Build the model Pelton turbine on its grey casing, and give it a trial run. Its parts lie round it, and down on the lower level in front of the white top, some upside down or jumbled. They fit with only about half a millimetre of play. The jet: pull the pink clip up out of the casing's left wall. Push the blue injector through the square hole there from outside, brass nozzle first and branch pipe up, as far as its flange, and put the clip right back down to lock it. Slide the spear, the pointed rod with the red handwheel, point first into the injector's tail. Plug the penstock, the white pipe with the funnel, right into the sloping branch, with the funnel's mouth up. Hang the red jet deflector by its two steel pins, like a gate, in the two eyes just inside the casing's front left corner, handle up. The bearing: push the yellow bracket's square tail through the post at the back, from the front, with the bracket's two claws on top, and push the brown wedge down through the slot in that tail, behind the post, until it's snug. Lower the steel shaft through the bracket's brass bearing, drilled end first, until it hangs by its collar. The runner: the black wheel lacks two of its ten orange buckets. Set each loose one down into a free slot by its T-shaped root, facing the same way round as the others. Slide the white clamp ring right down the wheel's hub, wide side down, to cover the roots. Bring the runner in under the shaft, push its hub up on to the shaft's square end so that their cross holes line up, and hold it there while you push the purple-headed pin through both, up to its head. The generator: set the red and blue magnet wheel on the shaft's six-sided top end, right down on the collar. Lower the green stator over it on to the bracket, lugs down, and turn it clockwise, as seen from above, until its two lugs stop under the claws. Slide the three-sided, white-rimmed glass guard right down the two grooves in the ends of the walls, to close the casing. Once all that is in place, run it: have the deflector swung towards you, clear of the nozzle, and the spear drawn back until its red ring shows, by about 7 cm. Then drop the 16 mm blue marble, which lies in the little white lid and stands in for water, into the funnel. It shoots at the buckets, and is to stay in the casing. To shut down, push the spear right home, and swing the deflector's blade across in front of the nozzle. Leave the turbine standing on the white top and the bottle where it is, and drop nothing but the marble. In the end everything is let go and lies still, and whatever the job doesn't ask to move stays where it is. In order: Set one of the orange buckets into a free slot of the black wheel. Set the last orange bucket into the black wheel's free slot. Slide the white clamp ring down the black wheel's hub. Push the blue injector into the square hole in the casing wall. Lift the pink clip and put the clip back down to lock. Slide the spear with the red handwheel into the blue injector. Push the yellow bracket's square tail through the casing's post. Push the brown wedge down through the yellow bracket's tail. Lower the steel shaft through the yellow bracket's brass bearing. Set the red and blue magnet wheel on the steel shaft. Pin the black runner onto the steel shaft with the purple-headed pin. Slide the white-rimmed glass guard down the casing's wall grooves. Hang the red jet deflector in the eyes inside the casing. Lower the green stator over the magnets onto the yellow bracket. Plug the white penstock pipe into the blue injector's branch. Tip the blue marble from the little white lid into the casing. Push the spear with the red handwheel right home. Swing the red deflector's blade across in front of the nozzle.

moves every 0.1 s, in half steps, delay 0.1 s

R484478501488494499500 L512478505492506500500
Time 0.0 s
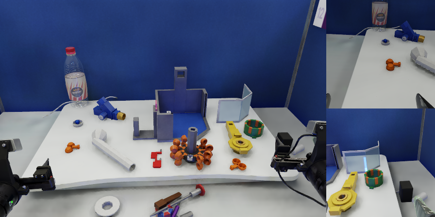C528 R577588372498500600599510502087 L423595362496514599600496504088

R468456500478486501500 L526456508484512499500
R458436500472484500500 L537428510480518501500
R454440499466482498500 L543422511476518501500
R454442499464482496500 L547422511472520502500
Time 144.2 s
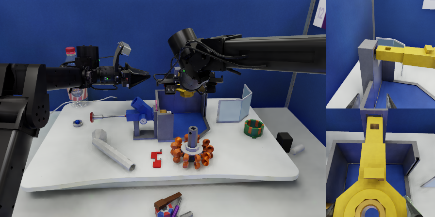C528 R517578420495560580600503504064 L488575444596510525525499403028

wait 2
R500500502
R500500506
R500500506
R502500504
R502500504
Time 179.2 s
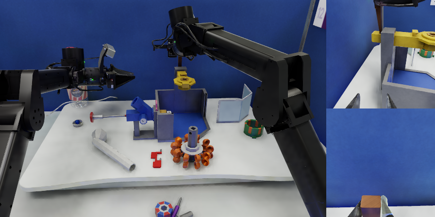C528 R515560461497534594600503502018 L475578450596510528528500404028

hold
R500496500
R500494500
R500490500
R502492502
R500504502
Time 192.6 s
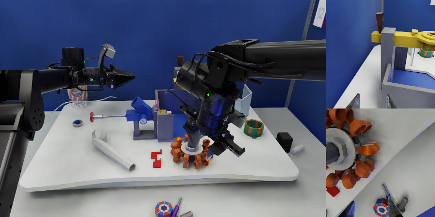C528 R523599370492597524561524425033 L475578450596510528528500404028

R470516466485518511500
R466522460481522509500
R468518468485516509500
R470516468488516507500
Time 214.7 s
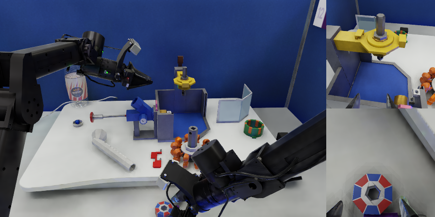C528 R503626354435571526541504591057 L491573429592535518519499402028

R488510505
R492504504
R492504504
R490506505
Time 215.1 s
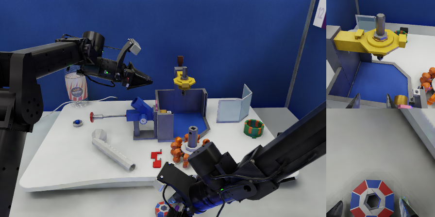C528 R501628354435571526541504591057 L491573429592535518519499402028

R492506504
R496502504
hold
hold
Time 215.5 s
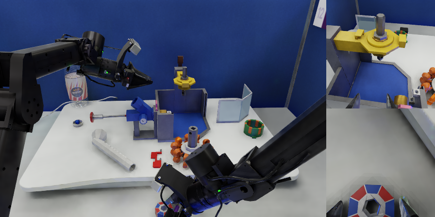C528 R500629355435571526541504591057 L491573429592535518519499402028

hold
R498500500500500500460
R500500500500500500460
R500500500500500500460
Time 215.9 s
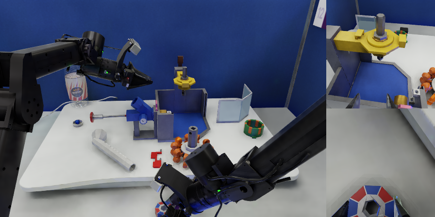C528 R500629355435571526541504591040 L491573429592535518519499402028

R500500500500500500460
R500500500500500500460
R500500500500500500460
R500486500
R502474498
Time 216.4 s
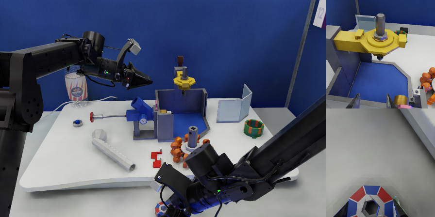C528 R500629355435571526541504591040 L491573429592535518519499402028

R502454498
R502446498
R500438496
R502434496
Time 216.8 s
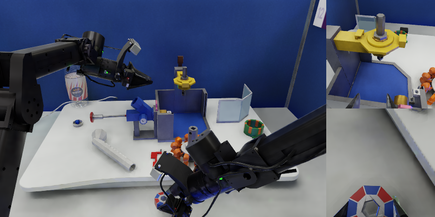C528 R500620355434570527541504591040 L491573429592535518519499402028

R504458496
R504488496
R504504494
hold
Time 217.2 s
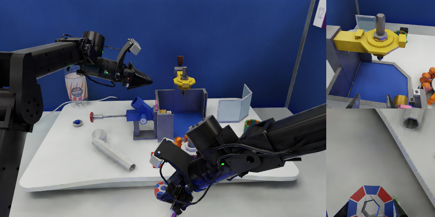C528 R500613355434571526541504591040 L491573429592535518519499402028

hold
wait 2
R505482518500508500490 L496496500503498486500
R510464539498516500490 L494492500506496470500
R513452555498520500490 L494480504510500465500
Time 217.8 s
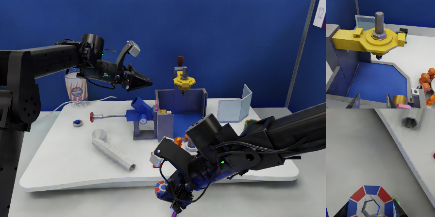C528 R500611356435571527543504590040 L491575428593531518520498402028

R517452555498522498490 L492472506512502467500
R515458549498520498490 L492474502510504473500
R515460549498518498490 L498480500507504482500
R517458553496520498490 L500486500504502492500
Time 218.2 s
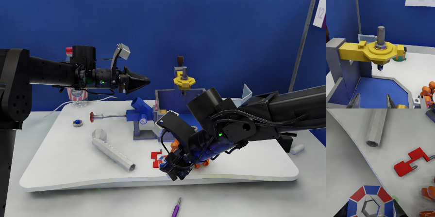C528 R502601367439571536555504584040 L489573429597512519519499402028

R517456553496520498490 L498494500
R517456553498520498490
R517458553498520498490
R517456555498520498490
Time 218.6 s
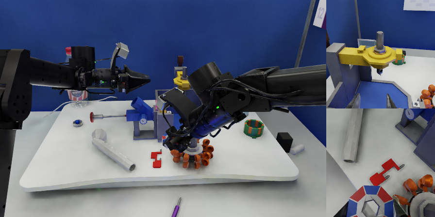C528 R505590379445571544566505575040 L489572429598510519519500402028

R519456555496520498490
R519456555496520498490
R519458553498520498490
R517460553498518498490
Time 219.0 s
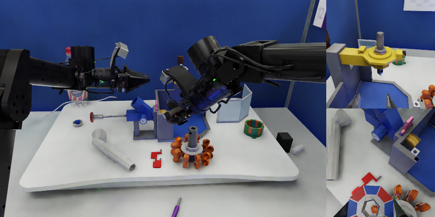C528 R507582389451572549574505567040 L489572429598510519519500402028

R517460557498518498490
R519460557498518498490
R519462557498518498490
R519464559498518498490
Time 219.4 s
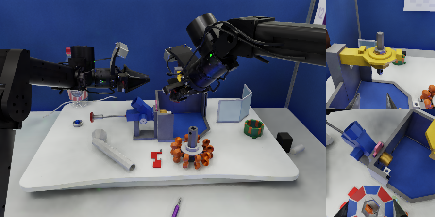C528 R509573400457572554581505558040 L489572429598510519519500402028

R519466559500516498490
R520470561500516498490
R518472565500516498490
R516478561500514498490
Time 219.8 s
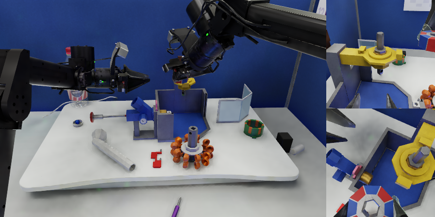C528 R512565412463572559587504550040 L489572429598510519519500402028

R517482557500512496490
R517486551502510496490
R515490543502508498490
R512494537500508498490
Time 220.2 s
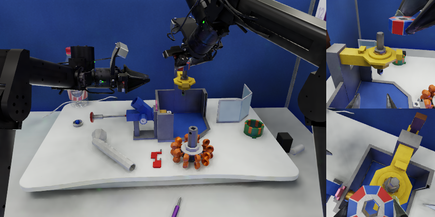C528 R514561423468571563590503543040 L489572429598510519519500402028

R510494531500506498490
R509498525
R509498521500504498490
R507500512
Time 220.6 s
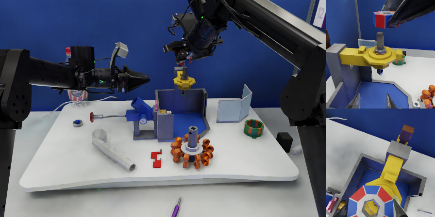C528 R515560429470571564591503540040 L489572429598510519519500402028

R506508508
R506512508
R505514510
R505508510504502500490
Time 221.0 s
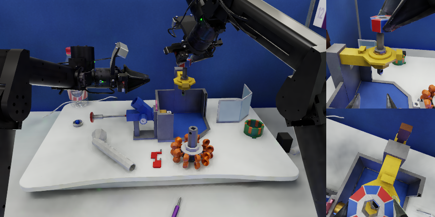C528 R516563431471572563592502539040 L489572429598510519519500402028

R504498508
R502492504
R504492504
R504492502
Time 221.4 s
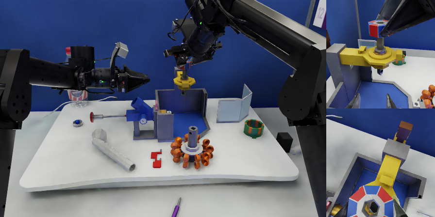C528 R516564431471572564592502539040 L489571429598510519519500402028

R504492502
R504492502
R504494502
R502496502
hold
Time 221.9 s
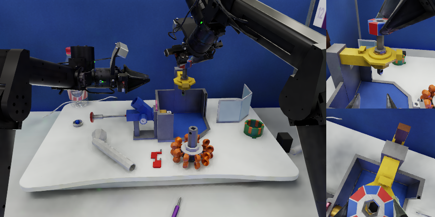C528 R516563432471571564592502539040 L489571429598510519519500402028

hold
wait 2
R502506500
R502510500498498500490
R502508500
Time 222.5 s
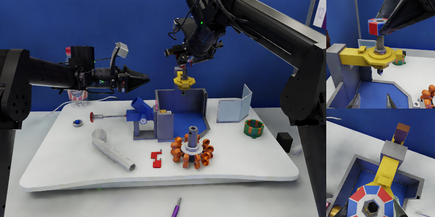C528 R517564432472571564592502539040 L489571429598510519519500402028

R498504500
R496504498
R496504498
R498506498
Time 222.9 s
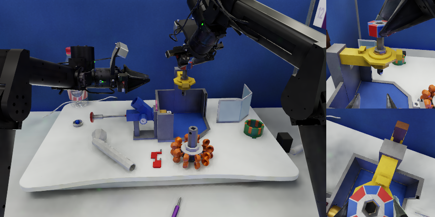C528 R517564432471571564592502539040 L489571429598510519519500402028

R498504498
R498504498
R498504498
R498506498
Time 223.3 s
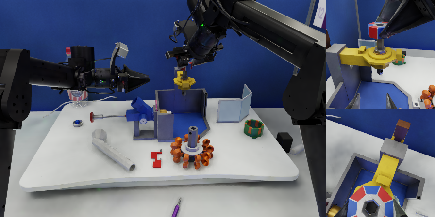C528 R517565432471571564592502539040 L489571429598510519519500402028

R500508500
R498508500
R498506500
R498508500
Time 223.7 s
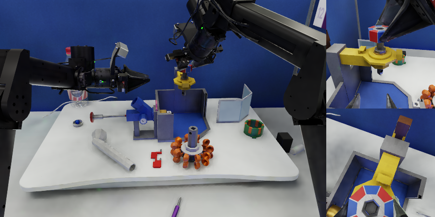C528 R517567432471571564592502539040 L489571429598510519519500402028

R498512500
R498514500
R500512500
R498512500
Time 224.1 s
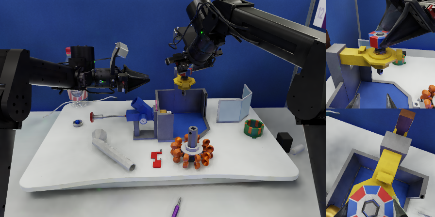C528 R517569432471571564592502539040 L489571429598510519519500402028

R498506500
R500506500
R500508500
R498510500
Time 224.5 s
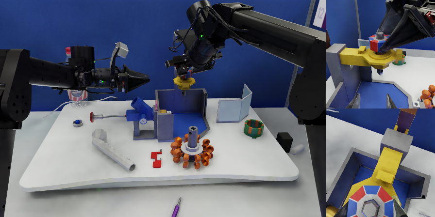C528 R517571432471571564592502539040 L489571429598510519519500402028

R498508500
R500508500
R500508498
R500508498
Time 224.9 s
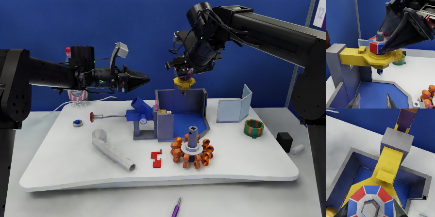C528 R516572432471570565592502539040 L489571429598510519519500402028

R500508498
R500506498
R500506498
R500506498
R500504498
R500504498
R500504498
R500504498
R500504498
R500504498
R500504498
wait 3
R500502500500500500516 L511502481488490503500
R500500500500500500516 L522504459478480507500
R507482484500500500514 L535500448471474510500
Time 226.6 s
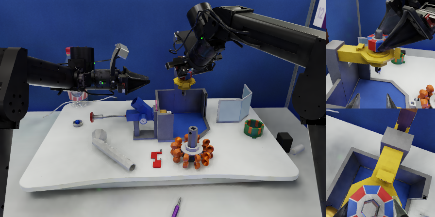C528 R517572431471571564592502539047 L489572426597512522522496403028

R512458473 L535504448469472512500
R514442469 L529514450467472512500
R512438473506500502500 L525518447465470514500
R505446484 L522522441465470514500
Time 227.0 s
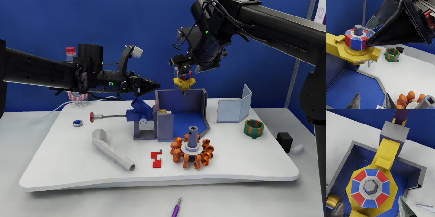C528 R519566426471572563592502539055 L497572413590525535540479411028

R500450492 L518524437467472514500
R498468500 L512530437467474514500
R500490502 L510534436469474514500
R500496502 L505528456477480511500
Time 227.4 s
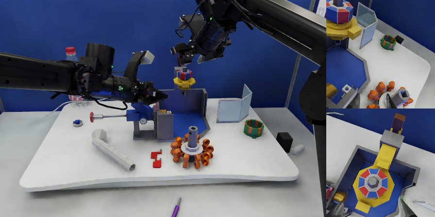C528 R520561425471572563592502540055 L500575401583538541554468422028

R498490504 L503528454479482513500
R498490504 L501532444477480515500
R498490504 L503530444479482513500
R498490504 L499532444481482513500
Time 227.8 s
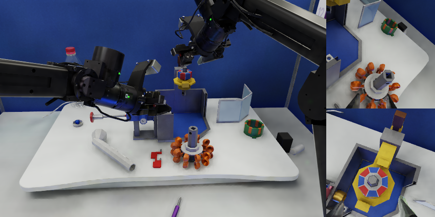C528 R520561425471572563592502540055 L502578390575549544564463432028

R500492502 L498536440481480515500
R500494502 L498538432479482517500
R500496500 L496540434483482517500
L494542436485482519500
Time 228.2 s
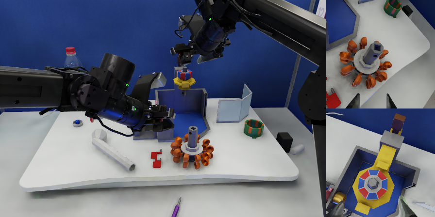C528 R519560426471571564592502540055 L503583377567560545573462443028

L496542436487482519500
L494530462491486513500
L492534461493488516500
L493542451495488520500
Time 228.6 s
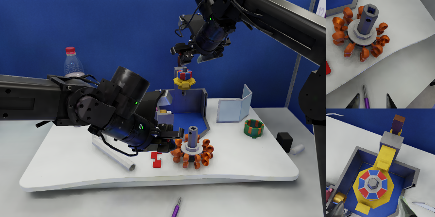C528 R519560425471571564592502540055 L503589366558568545580465451028

L496550438495488524500
L492534463497490518500
L492540471501488518500
L492554465503488524500
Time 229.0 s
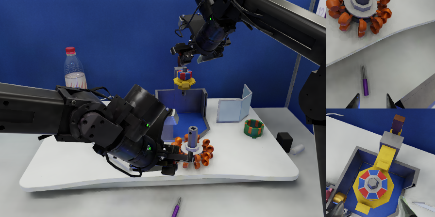C528 R519560425471571564592502540055 L503595356549575546585472455028

L493566455502488528500
L490568463506488530500
L490564473508488529500
L489554483509490525500
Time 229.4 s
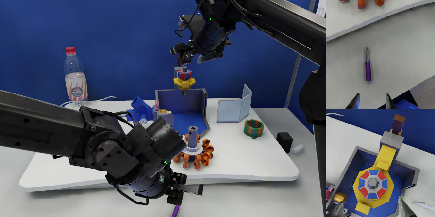C528 R519560425471571564592502540055 L504605348535580549590486459028

L490544493509490519500
L490538497509492517500
L492532500509494513500
L494526502507496510500
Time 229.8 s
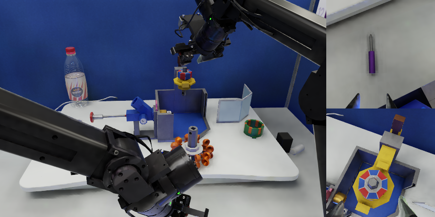C528 R519560425471571564592502540055 L504613345525581552592496462028

L494516504506496508500
L496514508506496506500
L495514512506498506500
L495516512504498504500
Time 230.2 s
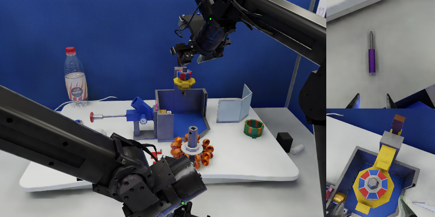C528 R519560425471571564592502540055 L504616345523581554593498463028

L495518514504498506500
L495520514504498506500
L495514510504500506500
L494508506504500504500
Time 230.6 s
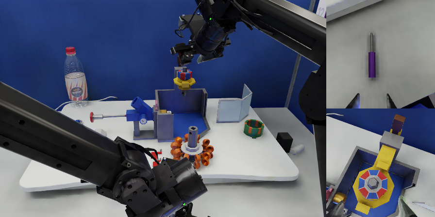C528 R519560425471571564592502540055 L504618347523581554593499463028

L494506504
L494506504502500506500
L494504504502500506500
L494504504502500506500
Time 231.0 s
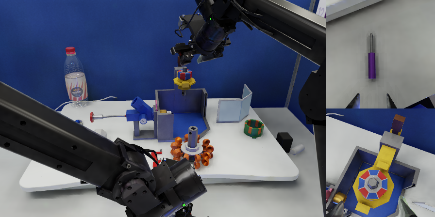C528 R519560425471571564592502540055 L504619347523581554593499463028

L494504504
L496502504
L496500502
hold
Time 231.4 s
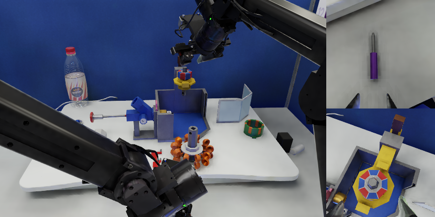C528 R519560425471571564592502540055 L504619347521581555593501463028

hold
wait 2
L503514510
L509526519
L509520515500498498500
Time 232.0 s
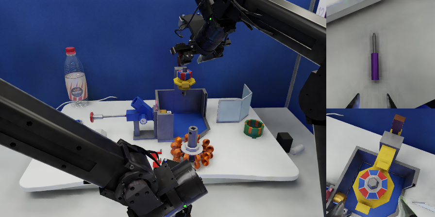C528 R519560425471571564592502540055 L504620348520581555593502463028

L509518511
L509520511
L508518508
L506514506
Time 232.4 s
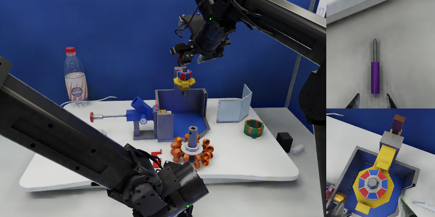C528 R519560425471571564592502540055 L505624351519581556594502465028

L508514506
L506516506
L506512502
L506512502
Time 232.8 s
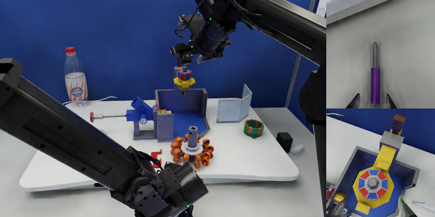C528 R519560425471571564592502540055 L505626353519580556594502465028

L506514504
L506512502
L506506500
L504504498
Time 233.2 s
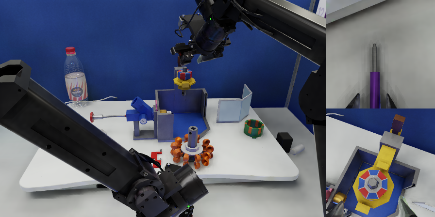C528 R519560425471571564592502540055 L505628354519581556594502465028

L504502498
L504502498
L504504496
L502502498
hold
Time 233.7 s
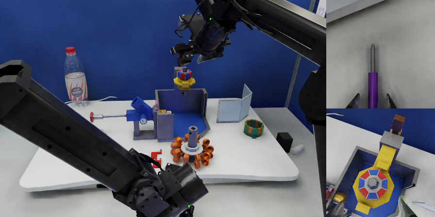C528 R519560425471571564592502540055 L506628354520581556593501464028

hold
L500500500500500500472
L500498500500500500472
L500498500500500500486
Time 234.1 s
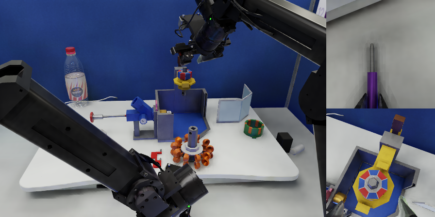C528 R519560425471571564592502540055 L506628354520581555593501464012

L500498500500500500492
L500498500500500500492
L500498500500500500492
R505514480504494504487 L500472500
R510530461507490510487 L500444500
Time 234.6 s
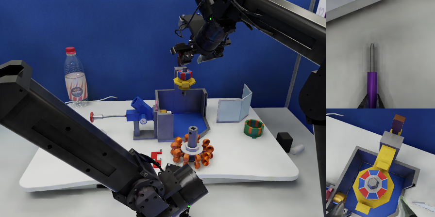C528 R520561424471571564592502540052 L506628353520581555593501464009

R511530453513484515492 L492426506500504494492
R511528457517484517500 L479428511501508490492
R506526460517484515500 L475438513499510488492
R506528458517484515500 L471444514501512486492
